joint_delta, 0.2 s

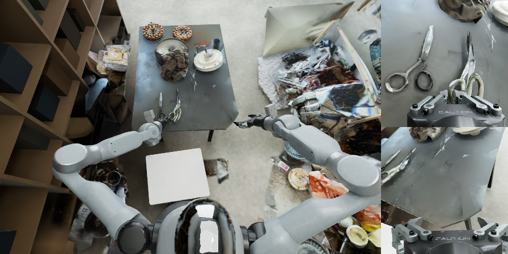R joints 76 46 -134 98 120 -13 -18, 567 -207 137, 43 47 -77, 53 -82 -21, 100. L joints 142 39 -85 -101 -143 -6 -29, 603 187 31, 64 -21 -74, 17 -90 40, 12. Camera 65 36 1211, 38 2 -92, 6 -100 0

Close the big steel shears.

R500500500500500500500501 L500498501500501499499488
